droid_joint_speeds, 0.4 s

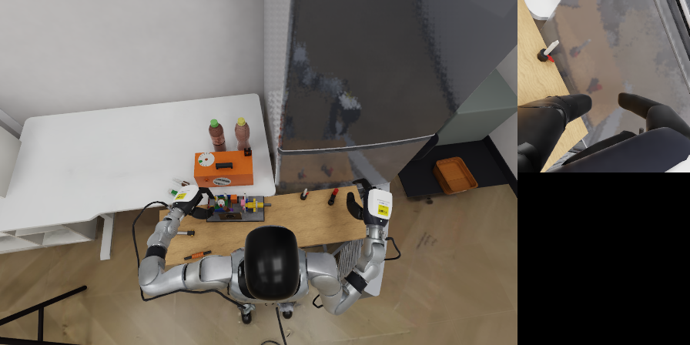R joints 25 -16 -52 -20 -24 -27 21, 283 -313 222, 77 39 -51, 64 -35 69, 30, tips -19 100 188, -19 144 196, -18 101 111, -38 101 107, -57 105 101. L joints 12 71 -16 9 -3 -25 -4, 299 205 83, 9 -72 -69, 100 3 9, 29, tips 10 99 190, 12 144 195, 12 102 112, 31 108 109, 50 113 101. Camera -112 24 1120, 46 -1 -89, -3 -100 -1

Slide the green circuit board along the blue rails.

[0.00, 0.00, 0.00, 0.00, 0.00, 0.00, 0.00, 0.66, 0.000, 0.000, 0.000, 0.000, 0.000, 0.000, 0.000, 0.000, 0.000, 0.000, 0.000, 0.000, 0.000, 0.000, 0.000, 0.04, 0.01, -0.01, -0.21, 0.01, 0.18, 0.05, 1.00, 0.000, 0.000, 0.000, 0.000, 0.000, 0.000, 0.000, 0.000, 0.000, 0.000, 0.000, 0.000, 0.000, 0.000, 0.000]
